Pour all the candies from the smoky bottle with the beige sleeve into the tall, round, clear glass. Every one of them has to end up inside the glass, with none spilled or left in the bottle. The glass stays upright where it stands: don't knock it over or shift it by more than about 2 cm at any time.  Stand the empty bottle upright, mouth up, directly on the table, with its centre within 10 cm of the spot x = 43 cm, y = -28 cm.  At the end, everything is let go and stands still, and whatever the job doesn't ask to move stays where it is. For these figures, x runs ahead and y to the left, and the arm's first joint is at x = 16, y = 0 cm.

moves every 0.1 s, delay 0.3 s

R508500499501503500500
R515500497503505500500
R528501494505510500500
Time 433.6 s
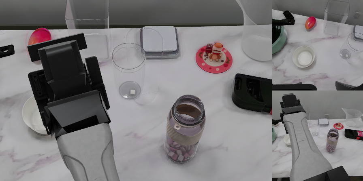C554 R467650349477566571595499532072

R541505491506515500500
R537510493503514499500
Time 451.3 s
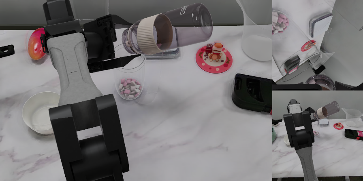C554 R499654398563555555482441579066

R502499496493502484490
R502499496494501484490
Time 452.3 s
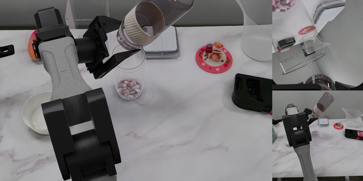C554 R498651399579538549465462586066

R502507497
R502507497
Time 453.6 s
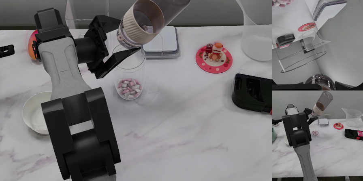C554 R498650399580535548464464586066

R502508498
R502508498
R501508498
R502508498
R502508498
R501508498
R502508498
R502508498
R502508497500501503490
R503509497501500506490
R504509497504500512490
R505509497506500518490
R506508496508500524490
R507504494509500528490
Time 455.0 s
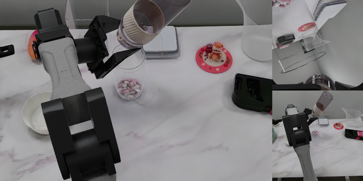C554 R498650399580535548464463586066

R509498493511501531490
R512493492512502532490
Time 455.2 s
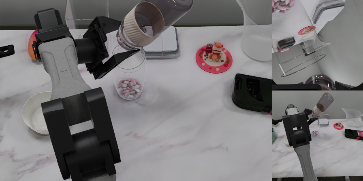C554 R497652399578539549466460585066

R512491491512502532490
R510492492512501532490
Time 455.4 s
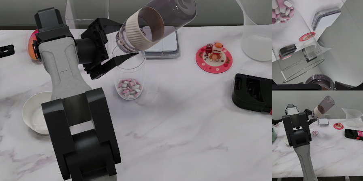C554 R497654399573546551470454584066

R507493492511500532490
R506494492510500532490
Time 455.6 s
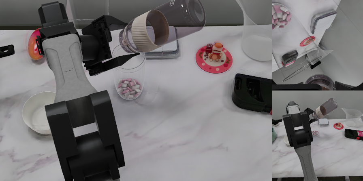C554 R499653399567552553478445581066

R505494494510500532490
R504494494510500532490
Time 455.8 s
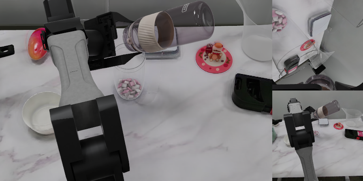C554 R500652398560557556486438578066

R504495493510500532490
R503495493511500532490
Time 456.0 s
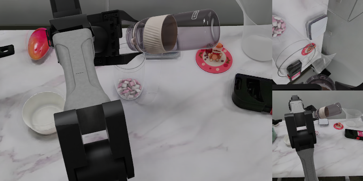C554 R501650398552562559495433574066

R501496494513501531490
R500496495516503530490
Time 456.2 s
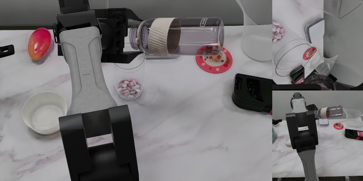C554 R503650397545565561504430572066

R502496492518505528490
R506494489520506527490
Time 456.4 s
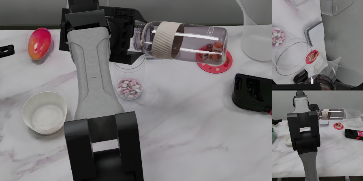C554 R504650396537568564514429569066

R512491485521507527490
R516487483523508527490
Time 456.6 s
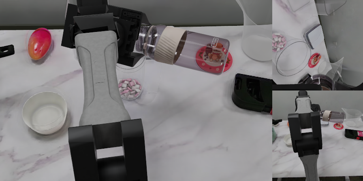C554 R505650395530568567523427564066

R519485481524508527490
R520484480524508526490
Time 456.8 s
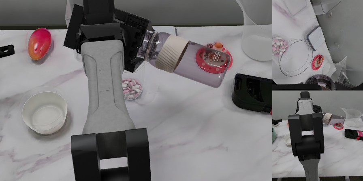C554 R506652392526567570533426559066

R520485479524507526490
R520486479524506526490
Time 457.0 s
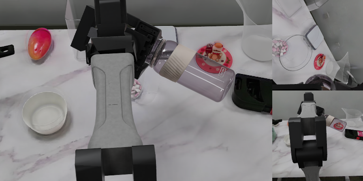C554 R510652388523563574544425550066

R520488479524506526490
R519488479524505525490
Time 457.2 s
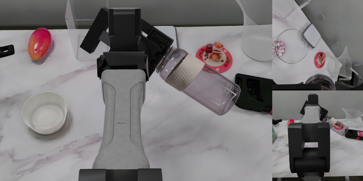C554 R515652383522559578554426541066

R516487480524505525490
R515487481524504524490
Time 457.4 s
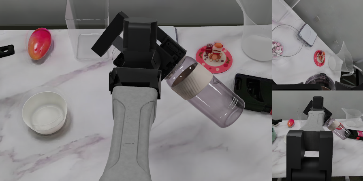C554 R519651379521553582563429531066

R513486482524504524490
R512486483524504524490
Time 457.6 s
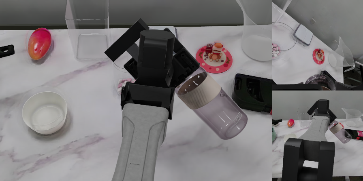C554 R524652374520548585572433520066

R509486485524503524490
R507486487524503523490
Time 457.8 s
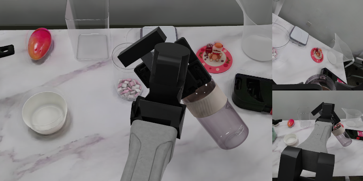C554 R528652370521542588579439510066

R505487489524503523490
R503487490525503523490
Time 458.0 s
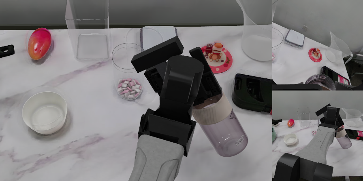C554 R532652366522536591584447500066

R501487492525503523490
R500486493525503522490
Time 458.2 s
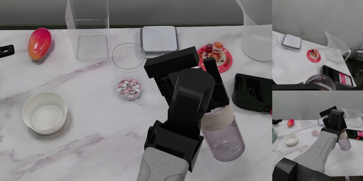C554 R535652363524530592589455492066

R498486495525503521490
R498487496525503521490
